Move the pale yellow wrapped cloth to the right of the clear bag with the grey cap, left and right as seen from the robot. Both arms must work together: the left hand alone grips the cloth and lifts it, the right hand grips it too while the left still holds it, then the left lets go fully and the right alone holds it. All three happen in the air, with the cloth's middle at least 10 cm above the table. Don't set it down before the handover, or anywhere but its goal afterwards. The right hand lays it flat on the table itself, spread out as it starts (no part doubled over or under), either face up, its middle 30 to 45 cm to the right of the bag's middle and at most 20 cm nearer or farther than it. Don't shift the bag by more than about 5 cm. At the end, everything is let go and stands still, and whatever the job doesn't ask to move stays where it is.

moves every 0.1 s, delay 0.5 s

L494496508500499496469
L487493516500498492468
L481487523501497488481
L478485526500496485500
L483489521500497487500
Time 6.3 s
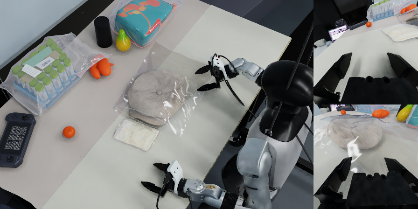C555 R538779477410543493495505600082e612757449 L490780380412518543547525585082e569765343

L483495520499496486500
L480498522499496484500
L483497519500496487500
L483506518499496486500
L480508522499496485500
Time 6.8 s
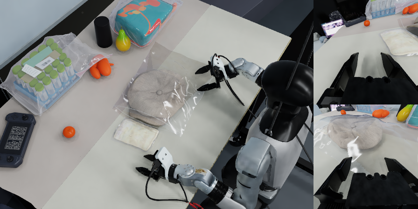C555 R538779477410543493495505600082e612757449 L482776391415532541548517586051e558768351

L482505522500497488500
L485508518500497488500
L485507517500497490500
L484504519501497491500
L487504516500498493500
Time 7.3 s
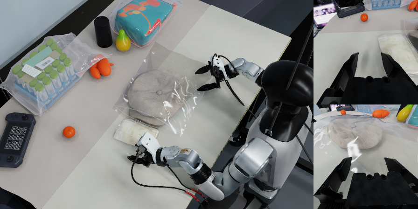C555 R538779477410543493495505600082e612757449 L474775402421550537546507589051e543766364

L490501511500499496500
L491497510501499498500
L490494509501499499500
L489493511502499499500
L490493510
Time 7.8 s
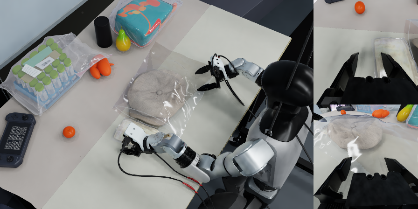C555 R538779477410543493495505600082e612757449 L469780409430564533543500590051e534760374

L490493509501499500500
L490492509501499500500
L491492509
L492491506
L493490504501500503500
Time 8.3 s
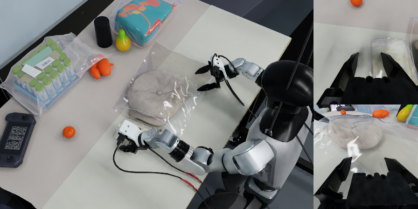C555 R538779477410543493495505600082e612757449 L467782412435569532542497591051e531756378

L494489504501500503500
L495489504501500503500
L495489504501500503500
L495489504501500503500
L495489504501500503500
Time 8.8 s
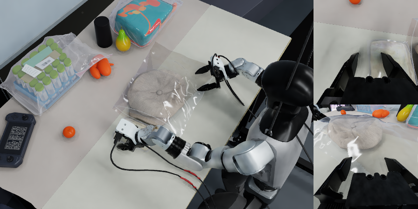C555 R538779477410543493495505600082e612757449 L465783414437571531541496591051e529753380

L495489504501500503500
L495489504501500503500
L496491503501500503500
L497492503501500503500
L497492503501500503500
L497492503
L497493502
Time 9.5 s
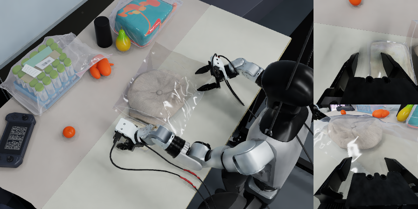C555 R538779477410543493495505600082e612757449 L465783414436571531540496591051e529753380

L497493502
L497494503
L497494503
L497494502
L497493503
L497493503
L497493503
L497493503
L497493503
L497493503
L498494502
L499497501
L499498501
hold
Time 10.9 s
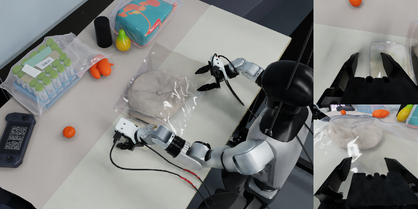C555 R538779477410543493495505600082e612757449 L465782414436570531540496591051e529753380

hold
L498501501
L496504502
L495506503
L494505503
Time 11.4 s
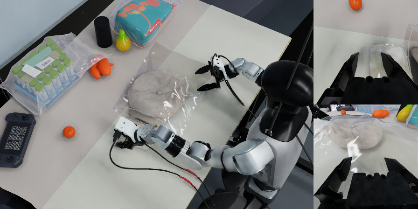C555 R538779477410543493495505600082e612757449 L464781414435569532540496591051e529752380

L494505503
L496504502
L498505501
L500507500
L501509500
L502511499
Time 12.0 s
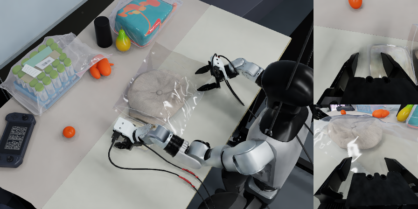C555 R538779477410543493495505600082e612757449 L462783415434569531540496592051e528752381

L503514498
L500500500500500500500
L500500500
hold
hold
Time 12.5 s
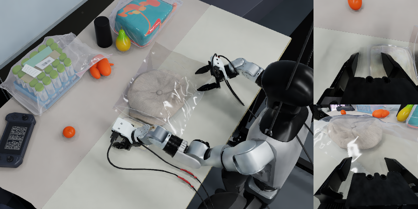C555 R538779477410543493495505600082e612757449 L461784416433567532540496592051e528751381

L501502499500500500460
L501502499500500500460
L501502499500500500464
L501502499500500499471
L501502499500500499471
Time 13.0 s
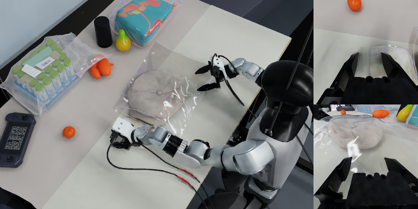C555 R538779477410543493495505600082e612757449 L461784416433566533540496592051e528751381

L501502499500500499471
L501502499
L501502499
L501502499
L501502499
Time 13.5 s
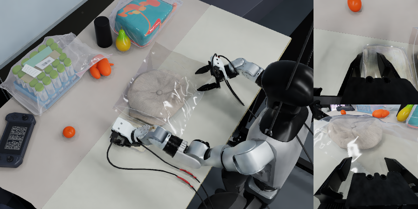C555 R538779477410543493495505600082e612757449 L460784416432566533540495592030e528751381

L501502499
L501502499
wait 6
L500500500499500500514
L501499500499500500506
L500496499498501498505
L500492499498501497500
L499492497498501498514
L498491497500501500514
L497490497501501502508
L497489497
L496489498
L496490501
